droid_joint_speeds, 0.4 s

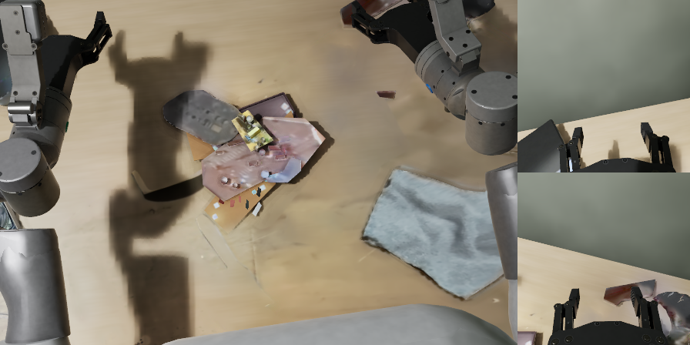R joints 0 14 -5 -104 6 39 11, 543 -202 201, 87 22 -44, 27 -96 6, 64. L joints 0 8 0 -102 -7 30 -8, 566 216 209, 94 -16 -30, -16 -99 1, 72. Camera 122 25 920, 27 -4 -96, -14 -99 0

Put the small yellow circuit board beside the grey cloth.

[0.26, 0.27, -0.40, -0.06, -0.10, 0.60, 0.29, 0.35, 0.00, 0.00, 0.00, 0.00, 0.00, 0.00, 0.00, 0.00]
